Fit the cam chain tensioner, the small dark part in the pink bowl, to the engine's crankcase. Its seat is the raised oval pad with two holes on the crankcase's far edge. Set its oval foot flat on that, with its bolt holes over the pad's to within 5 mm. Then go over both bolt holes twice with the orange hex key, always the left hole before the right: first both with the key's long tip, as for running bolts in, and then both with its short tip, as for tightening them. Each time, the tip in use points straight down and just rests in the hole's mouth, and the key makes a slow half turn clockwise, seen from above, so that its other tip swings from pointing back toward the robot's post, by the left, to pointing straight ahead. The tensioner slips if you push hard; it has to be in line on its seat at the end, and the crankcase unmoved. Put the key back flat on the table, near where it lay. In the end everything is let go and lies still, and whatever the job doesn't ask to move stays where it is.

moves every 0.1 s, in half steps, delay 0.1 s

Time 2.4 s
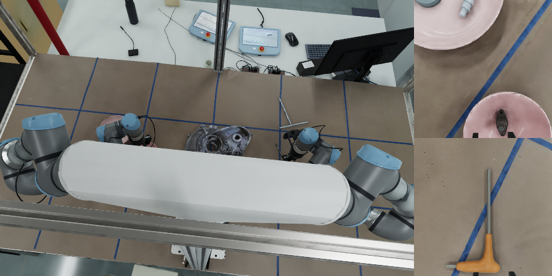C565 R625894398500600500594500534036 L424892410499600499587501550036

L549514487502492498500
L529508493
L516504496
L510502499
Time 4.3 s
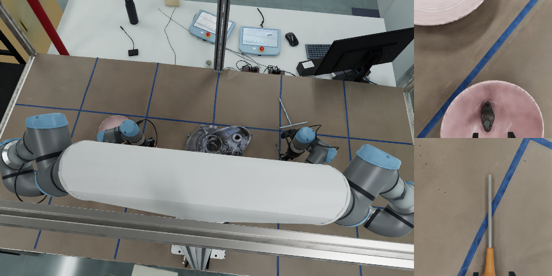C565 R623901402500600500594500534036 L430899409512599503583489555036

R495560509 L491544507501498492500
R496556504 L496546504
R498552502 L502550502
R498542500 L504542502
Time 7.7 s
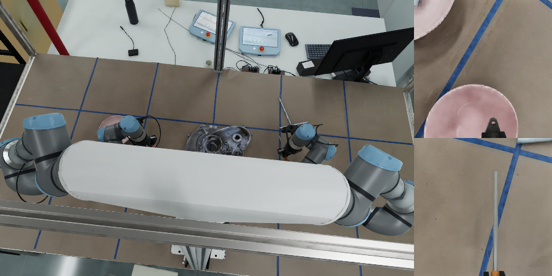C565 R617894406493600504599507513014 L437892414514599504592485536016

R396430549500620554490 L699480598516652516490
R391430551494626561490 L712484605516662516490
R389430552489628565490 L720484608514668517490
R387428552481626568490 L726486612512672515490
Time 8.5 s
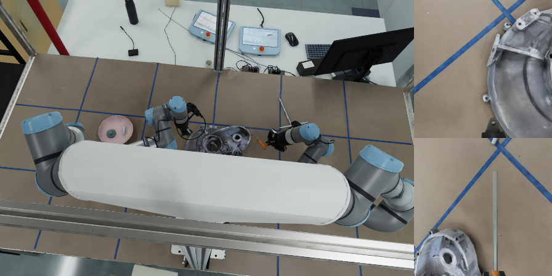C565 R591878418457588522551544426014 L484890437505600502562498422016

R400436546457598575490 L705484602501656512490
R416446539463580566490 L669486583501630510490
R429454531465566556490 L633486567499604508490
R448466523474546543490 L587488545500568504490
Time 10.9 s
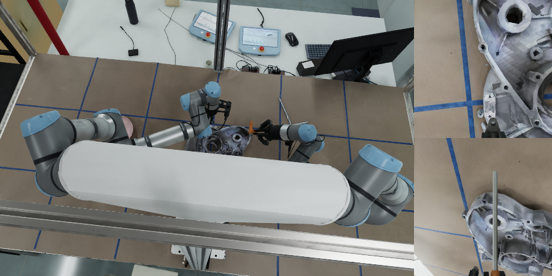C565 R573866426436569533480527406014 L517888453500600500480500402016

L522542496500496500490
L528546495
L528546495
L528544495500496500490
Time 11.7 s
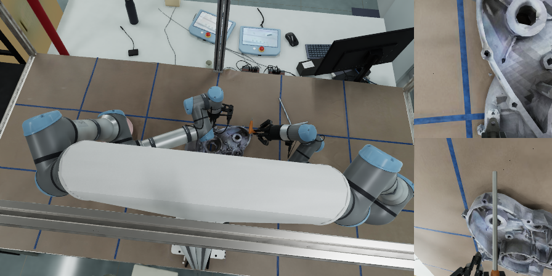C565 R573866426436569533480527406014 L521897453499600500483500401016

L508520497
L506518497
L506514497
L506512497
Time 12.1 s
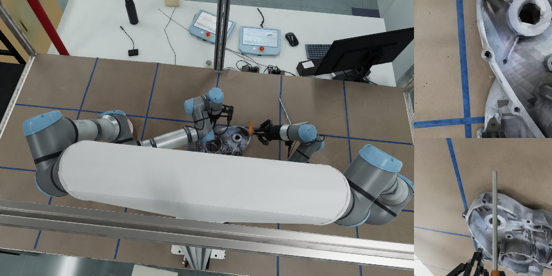C565 R573866426436569533480527406014 L521900453499600500484500401016

L506508497
L506504497
L506502497500500500515
L506500497500500500515
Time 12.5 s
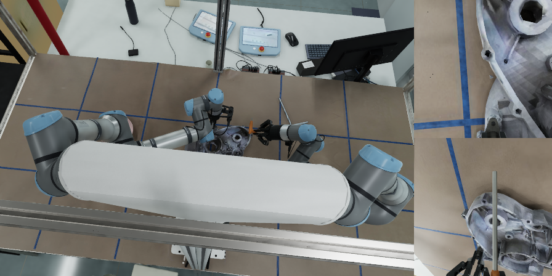C565 R573866426436569533480527406014 L521901453499600500484500401016

L506500497500500500515
L504500498500500500515
L504500498500500500513
hold
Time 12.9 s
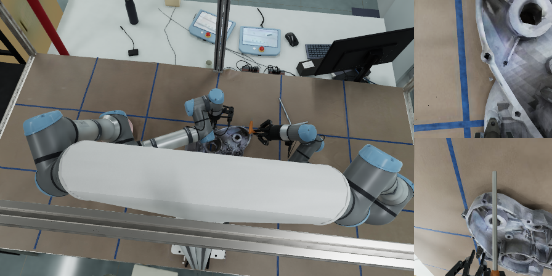C565 R573866426436569533480527406014 L522901452499600500484500401031

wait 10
L498484500
L498468500
L500438500500502498500
L500414502500504498500
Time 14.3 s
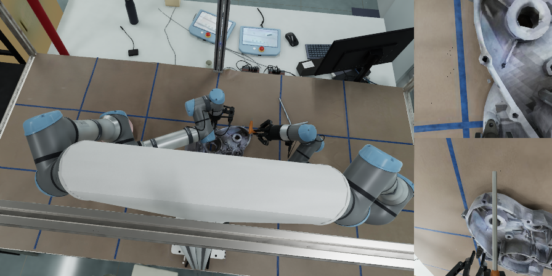C565 R573866426436569533480527406014 L523899452499600500483500401031

L512400497501520490500
L523392490502534484500
L548394477507562471511
L567398465512586461511
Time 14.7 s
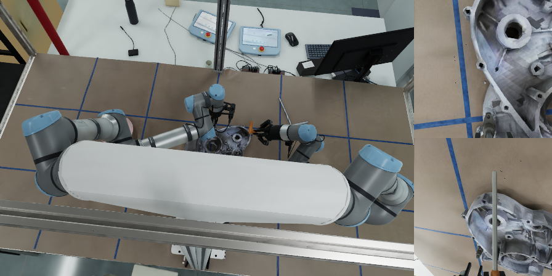C565 R573866426436569533480527406014 L524890451501600500479500402031

L588398455523610449511
L601396447532626442511
L609392443544636439505
L614392436552638438500
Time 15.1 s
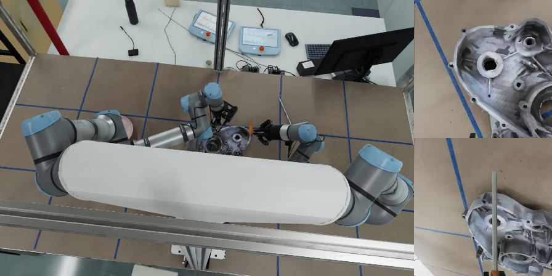C565 R573866426436569533480527406014 L532878447519598502446512417042

L618390432564638439500
L620390431574634438500
L612396436577622442500
L604402439579610446500
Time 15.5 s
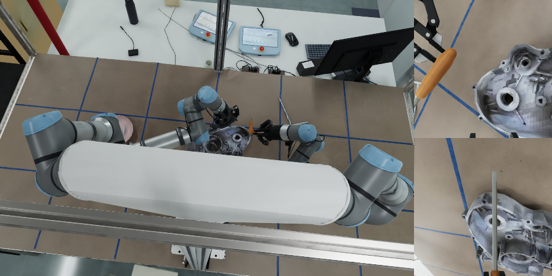C565 R573866426436569533480527406014 L546865440546589504418544464042

L583420451568586455500
L566438459559566464500
L544460473540544476500
L526478483525526485500
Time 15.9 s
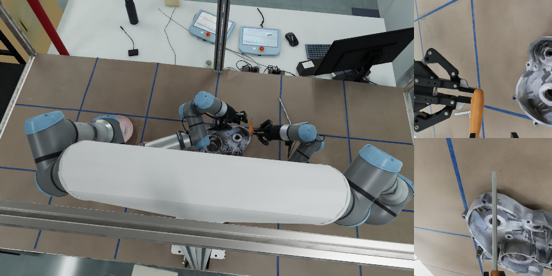C565 R573866426436569533480527406014 L559852433567574505427565520042

L513488491513514493500
L508496495508508495500
L504498498
hold
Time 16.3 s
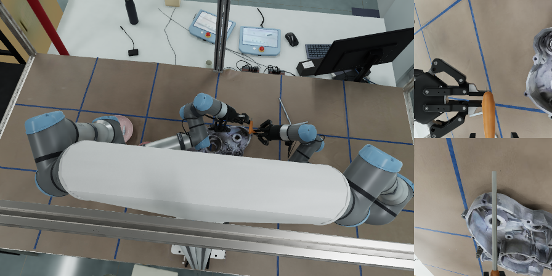C565 R573866426436569533480527406014 L561850431571570505432567531042

hold
hold
hold
hold
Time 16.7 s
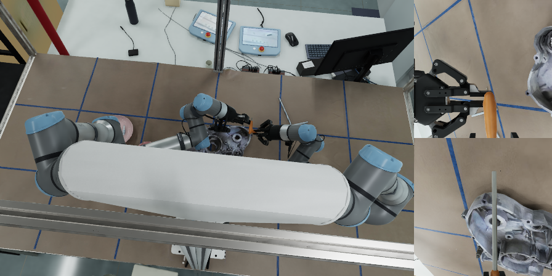C565 R573866426436569533480527406014 L562850431572570505433567533042

hold
L506506499
L510510501498498500500
L524522502496496500500
L536530500494494501500
L544538502494494501500
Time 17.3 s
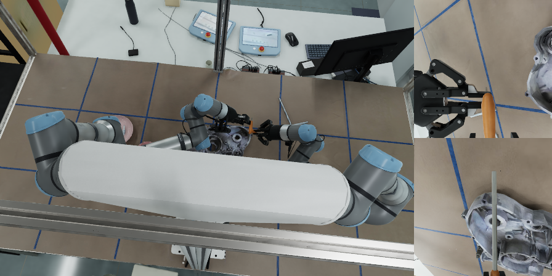C565 R573866426436569533480527406014 L562852431571570505433567532042

L550544501494494499500
L544538500494494499500
L538532500496496498500
L528520499496496498460
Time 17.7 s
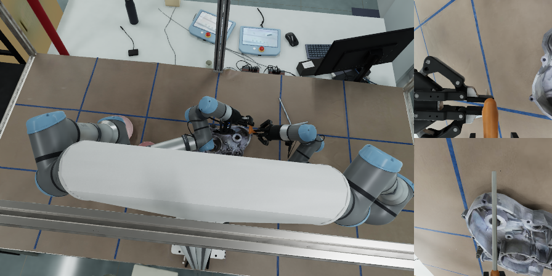C565 R573866426436569533480527406014 L568857431571570505432568528042

L518512500498498500460
L512504499498498500460
L506500499
L504498500500500500468
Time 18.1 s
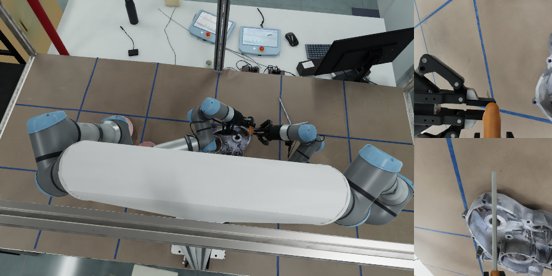C565 R573866426436569533480527406014 L570859431571570505432568526025

L502500500500500500482
L502500500500500500482
L502500500500500500482
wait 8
R498500498500500500526
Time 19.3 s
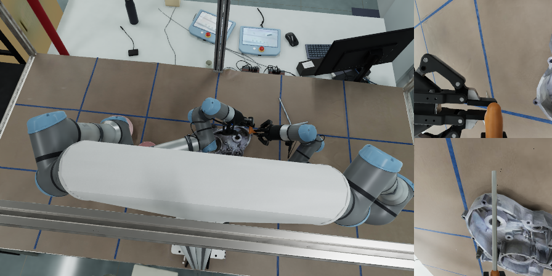C565 R573867426436570533480527406014 L571859431571570505431568526018

R498500498500500500526
R498500498500500500526
R498500500500500502526
R498500498500500500518
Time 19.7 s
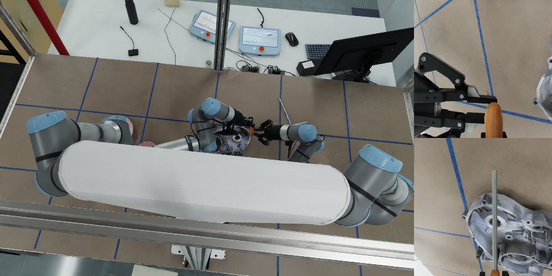C565 R573866426436569533480527406029 L571859431571570505431568526018

hold
hold
hold
hold
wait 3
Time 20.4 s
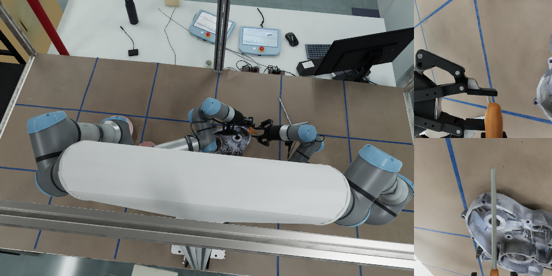C565 R572866426436569533480527406040 L571859431571570505431568526018

hold
R510490497
R517482492
R533466485
R546452479
R546450477506496499500 L490498505494494503490
R544452477512492497500 L483498510490490505490
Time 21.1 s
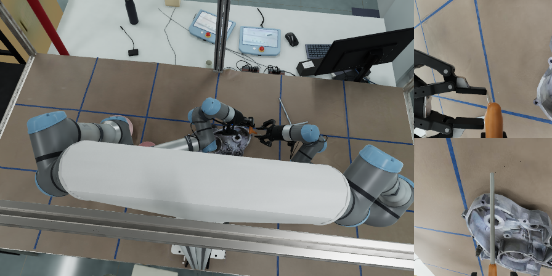C565 R575864425436570533480527406040 L571859431571570505432568526018

R530466483525478489500 L458498524475474515490
R517480488539464484500 L432498541462458524490
R505494491559444472500 L398498561445434536490
R497504492577428464500 L371494573432416545490
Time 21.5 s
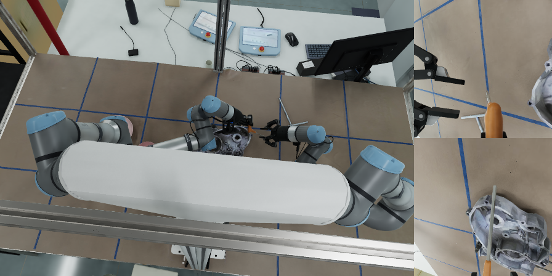C565 R580859422436569534489536407040 L567858433568574505427567514018

R489512491594412454500 L350492584427396552490
R485516489607400447500 L336490589425384558490
R483518490615392440500 L329488594432374559490
R483520490620390437500 L325488594438366561490
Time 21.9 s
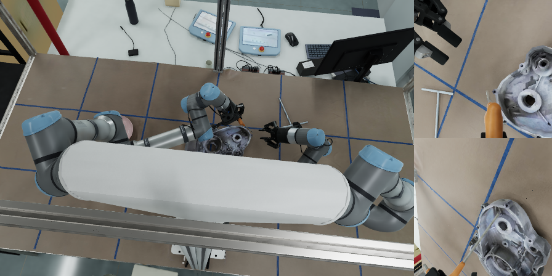C565 R579860421436567537527565429040 L552857442549587504419547466018

R483520492624388433500 L327484594448362562490
R483522492626388431500 L330480592458360561490
R483522490627388429500 L346482584470372557490
R483522490629386425500 L359482577477382553490
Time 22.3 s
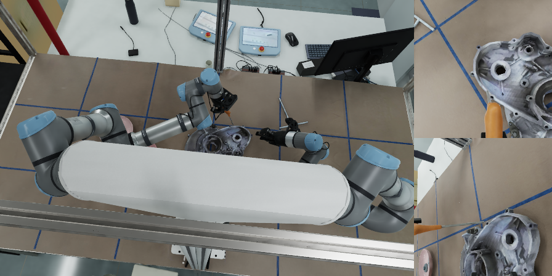C565 R577862420436565541566574486040 L531856454523597502444515419018

R485522489625390425500 L389486560486408542490
R485522489623394425500 L414490547491430533490
R487520491610406433500 L443492532496454521490
R487518493596418440500 L464496520497472512490
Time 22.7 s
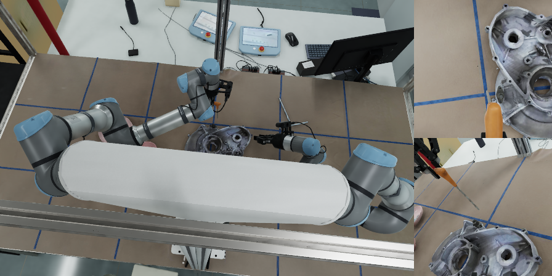C565 R575865419436562544576544548040 L518855461504600500480501402018

R491514495574438454500 L479498512499486506490
R494510497555454466500 L489500507500492504490
R496506496534472478500 L492500505
R498504498519484488500 L494500505
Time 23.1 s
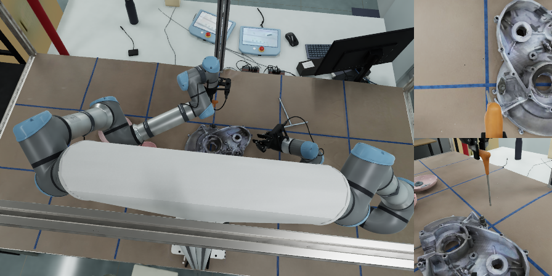C565 R574866418435561547563508577040 L515854463500600500488500401018

R500504498509492493500 L496500504
R500502500506496497500 L496500504
hold
hold
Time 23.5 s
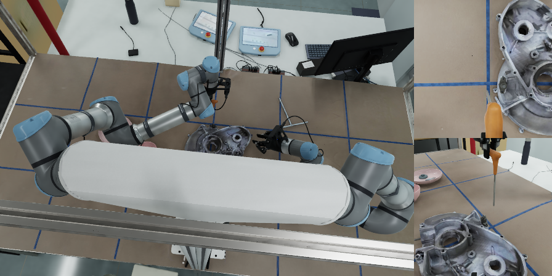C565 R574866418435560547559500581040 L514854463499600500489500401018

hold
hold
hold
hold
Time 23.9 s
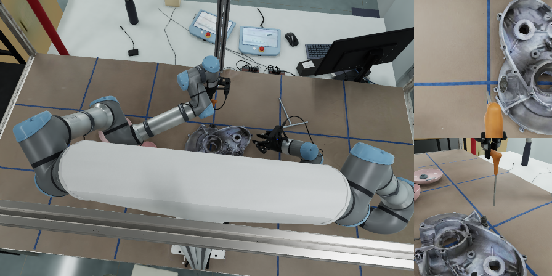C565 R574867418435560547559500581040 L514854464499600500490500401018

hold
L501502492500488500490
L499504486500476500490
L497510470500440498490
L496516456500408498490
L496524440498374498490
L499528432498348498490
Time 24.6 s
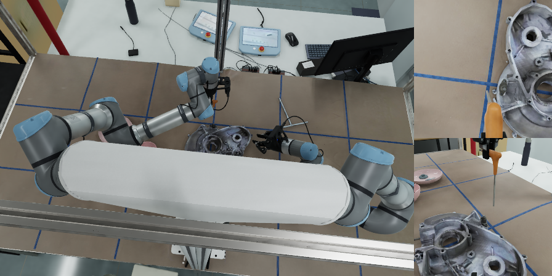C565 R574867418435560547559500581040 L514854461500600501510501401018

L505530427498332498490
L511530427498322498490
L515532434498324498490
L518532438498324498490
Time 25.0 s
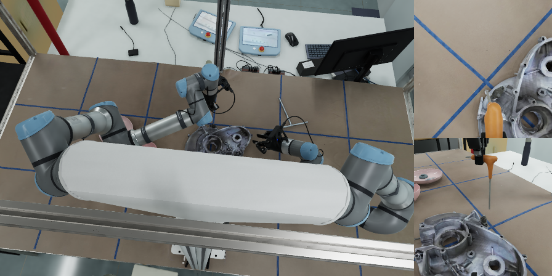C565 R574867418435560547559500581040 L514857454501600500566500425018

L517532450498350498490
L516532460498376500490
L513530471498412500490
L508526481498446500490
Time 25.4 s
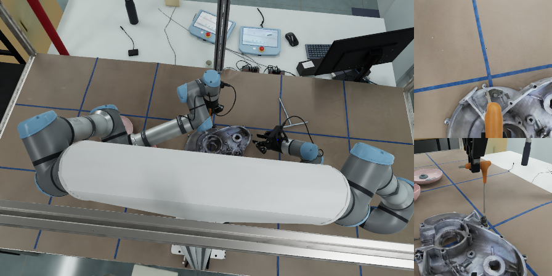C565 R574867418435560547559500581040 L516860449501600500597499477018

L505522487500472500490
L501520492500486500490
L499514494
L500512496
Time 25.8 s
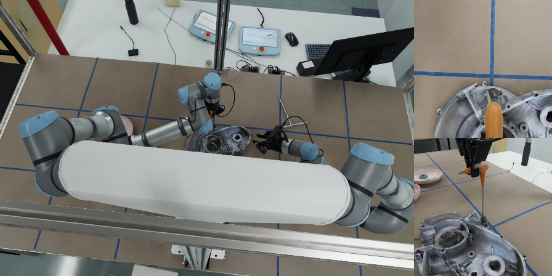C565 R574867418435560547559500581040 L517862447502600500600498494018

L498510496
L498508496
L498506496
L498504498
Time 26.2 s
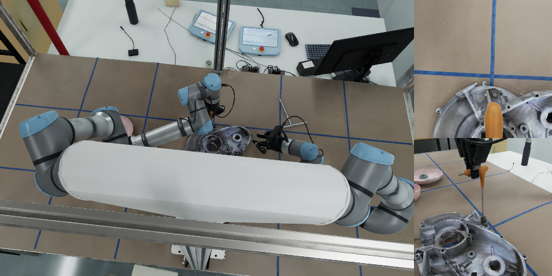C565 R574867418435560547559500581040 L517863447502600500600498495018

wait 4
L500500500
L500502500
L500504498
L500506498
L500506498
L500506498
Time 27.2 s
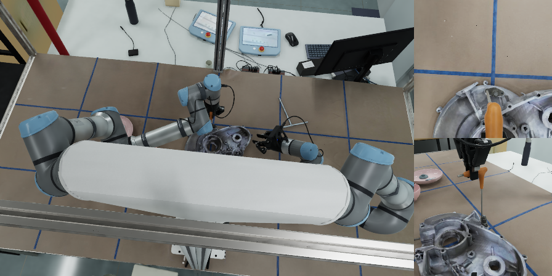C565 R574867418435560547559500581040 L517864446501600500600499495018

L500504500
hold
L500504500
hold
L500504500
hold
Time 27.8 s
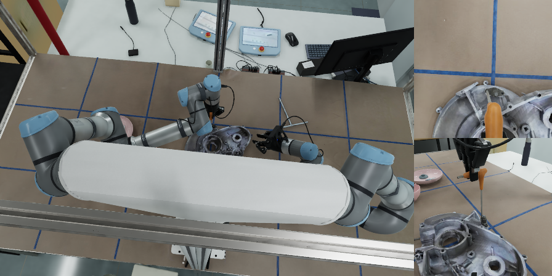C565 R574867418435560547559500581040 L516865446501600500600499495018

L500504500
hold
hold
L500502500
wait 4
L500500500500504500490
L498500500500508500490
L496502500500518500490
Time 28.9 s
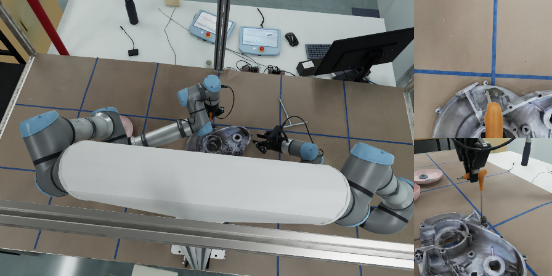C565 R574867418435560547559500581040 L516865446501600500600499494018

L494502501500528500490
L490502501500542500490
L488500503500554500490
L486498505500566500490
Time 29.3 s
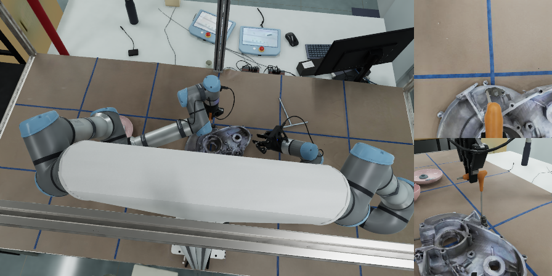C565 R574867418435560547559500581040 L516866446501600500599499484018

L485496508500572500490
L483496510500576500490
L481494512500578500490
L481494514500578500490
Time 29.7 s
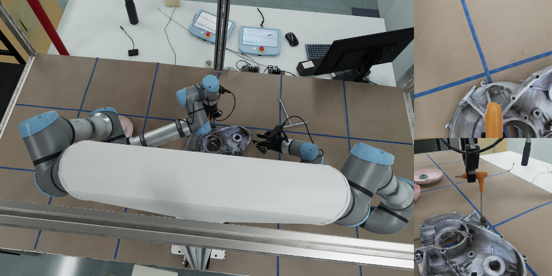C565 R574867418435560547559500581040 L514866447501600500590499456018

L484494516500580500490
L484496516500580500490
L486496518500580500490
L486496518500580500490
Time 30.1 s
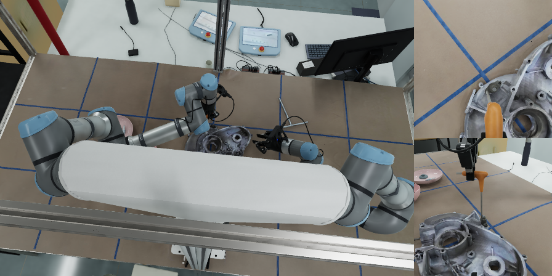C565 R574867418435560547559500581040 L513866448501600499570499429018

L486498520500578500490
L488498521500578500490
L488498521500578500490
L490498523500580500490
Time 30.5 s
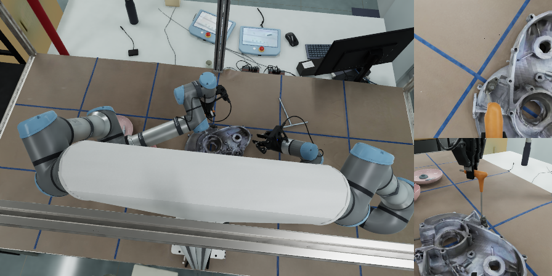C565 R574867418435560547559500581040 L512866450501600499543499410018

L494496523500580500490
L496496522500580500490
L500494524500580500490
L502494522500580500490
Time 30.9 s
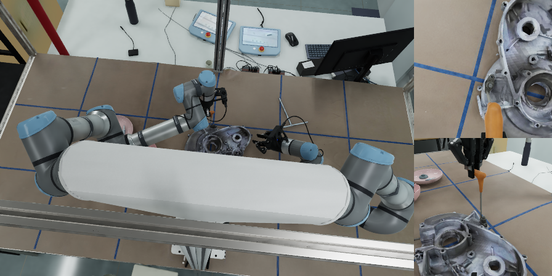C565 R574867418435560547559500581040 L510866452500600498511498401018

L504494524500580500490
L506494521500580498490
L506494521500580498490
L508494521500580498490
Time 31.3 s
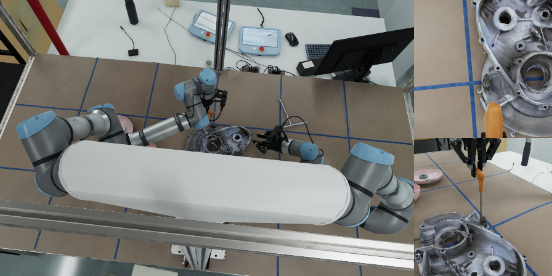C565 R574867418435560547559500581040 L511866454499600498478498402018

L510494521500580498490
L512494521500580500490
L512494521500580500490
L514494519500580500490
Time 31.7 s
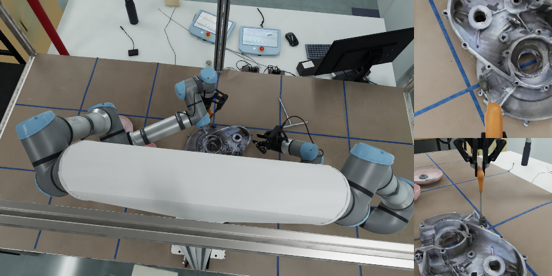C565 R574867418435560547559500581040 L512866456499600498447498415018

L516494518500580500490
L516494516502580500490
L518494516502580498490
L518494514502580498490
